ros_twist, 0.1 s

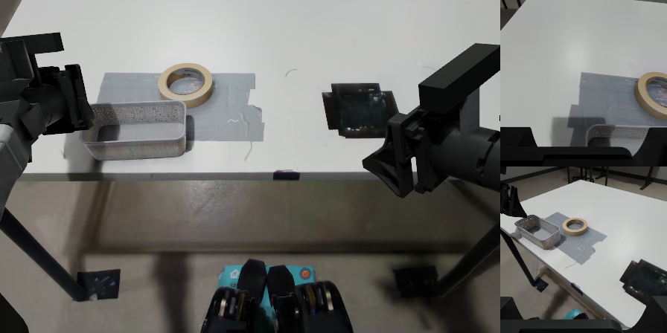R 396 -135 177, 69 58 -44, 64 -77 -1, 46. L 564 336 75, 83 1 -56, 6 -100 6, 43. Camera 71 31 611, 58 1 -81, 0 -100 -1

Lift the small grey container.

right_twist: {linear: {x: 0.000, y: 0.000, z: 0.000}, angular: {x: 0.00, y: 0.00, z: 0.00}}
right_gripper: {position: 0.045}
left_twist: {linear: {x: 0.012, y: 0.000, z: -0.026}, angular: {x: 0.00, y: 0.00, z: 0.00}}
left_gripper: {position: 0.045}
